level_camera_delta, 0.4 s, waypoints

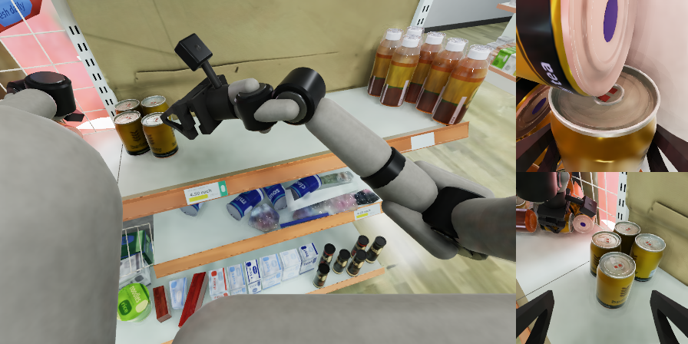R -154 260 430, -87 31 38, 40 0 91, 80. L -523 391 442, -41 91 -2, 82 36 -44, 65. Base. Camera 422, -1 71 70, 100 2 0

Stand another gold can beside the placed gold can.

R500500500500500500501 L506498497501501499486 B500500500
